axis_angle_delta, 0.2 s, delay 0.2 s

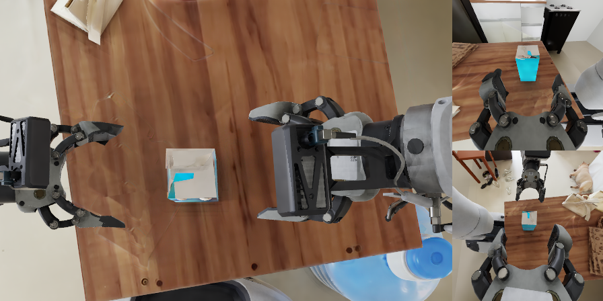R 330 -71 220, -4 82 -57, 100 5 0, 89. L 327 76 105, 0 -99 -17, -100 -1 4, 95. Camera 293 -11 813, 9 -5 -99, -2 -100 5

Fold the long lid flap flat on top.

done
